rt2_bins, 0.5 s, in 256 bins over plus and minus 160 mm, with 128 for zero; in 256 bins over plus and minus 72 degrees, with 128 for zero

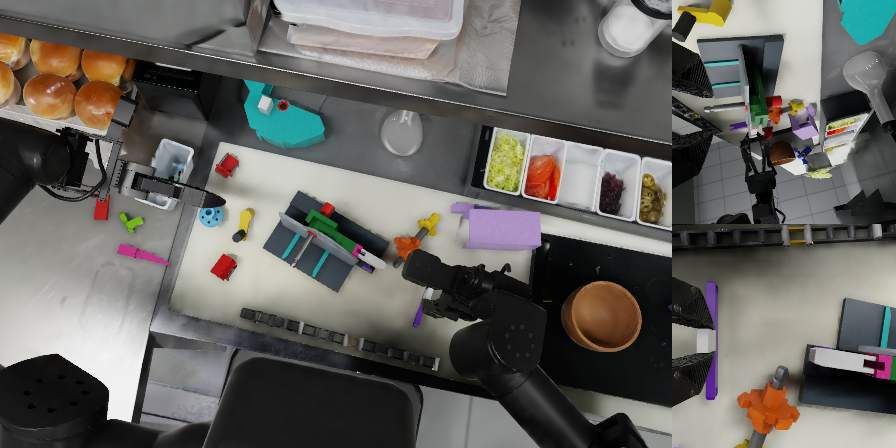R 309 -156 68, 4 25 -97, 99 -14 0, 22. L 366 253 180, 4 -93 -37, -27 -37 89, 32. Camera 153 -9 1110, 23 6 -97, 23 -97 0

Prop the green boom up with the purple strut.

0 127 128 142 128 128 128 231 128 128 128 128 128 128 170
